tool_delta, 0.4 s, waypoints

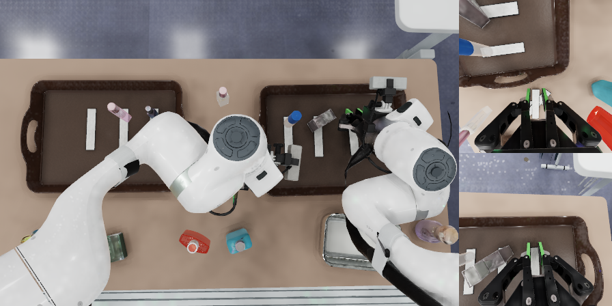R 340 820 184, -2 86 51, 100 1 1, 22. L 65 808 58, 14 99 -1, -11 0 -99, 31. Camera 854, 3 99 10, 100 -3 0

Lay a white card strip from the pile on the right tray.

R496500508500500500478 L497500516500501501499
